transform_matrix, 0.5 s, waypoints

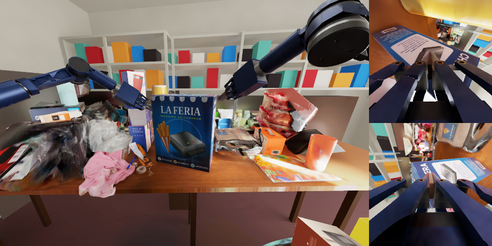R 525 -172 359, 81 31 -50, -50 -8 -86, 0. L 644 161 292, 43 -68 -59, 61 -25 75, 0. Base. Camera 2 1 401, 96 -2 -28, -2 -100 -1
right matrix: 0.312 -0.502 0.807 0.525 -0.946 -0.082 0.314 -0.172 -0.091 -0.861 -0.500 0.359; gripper: 0.000
left matrix: 0.663 0.610 0.434 0.644 0.683 -0.255 -0.685 0.161 -0.307 0.750 -0.585 0.292; gripper: 0.000
base: 0.000 0.000 0.000

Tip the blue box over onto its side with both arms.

right matrix: 0.214 -0.532 0.819 0.524 -0.961 0.038 0.276 -0.168 -0.178 -0.846 -0.503 0.333
left matrix: 0.665 0.606 0.435 0.643 0.680 -0.252 -0.688 0.160 -0.307 0.754 -0.580 0.292
base: 0.000 0.000 -0.001
